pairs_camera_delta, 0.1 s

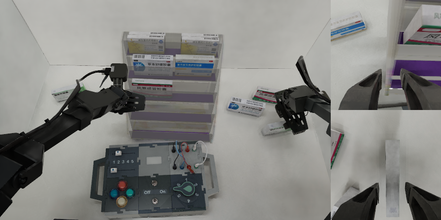R 422 40 869, 25 41 88, 22 86 -46, 35. L -131 -17 816, 4 4 100, 100 4 -4, 24. Camera 862, 0 -50 -87

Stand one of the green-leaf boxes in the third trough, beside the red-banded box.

R: position x=+5 y=+8 z=+16 rotation rx=-0.3 ry=+0.1 rz=-0.1 grip=-3 | L: position x=+0 y=-3 z=+9 rotation rx=+0.2 ry=-0.1 rz=+0.1 grip=-3
